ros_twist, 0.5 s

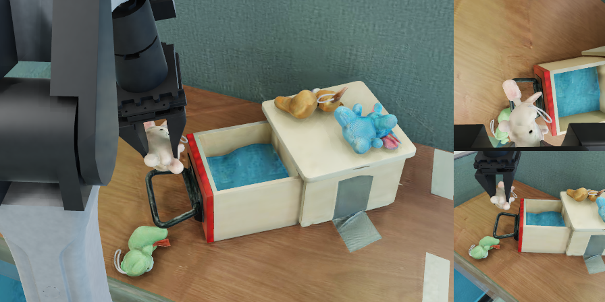R 288 73 133, 19 -5 -98, 47 -87 14, 26. Camera -181 -201 652, 67 27 -69, 38 -93 0

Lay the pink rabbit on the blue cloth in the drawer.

twist: {linear: {x: 0.057, y: -0.079, z: 0.033}, angular: {x: 0.03, y: 0.00, z: 0.43}}
gripper: {position: 0.022}
